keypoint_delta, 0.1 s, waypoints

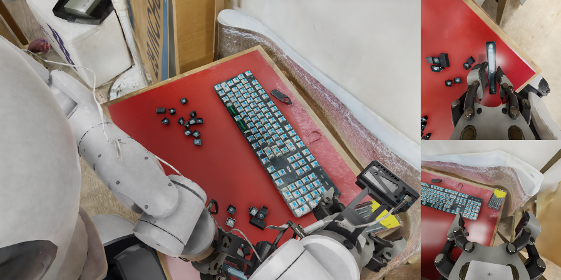R 255 515 152, 64 56 53, 65 -2 -76, 121. L 36 671 91, 39 91 -18, -42 0 -91, 17. Camera 713, 0 86 51, 100 0 0

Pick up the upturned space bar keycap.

L505524501506500514492500483
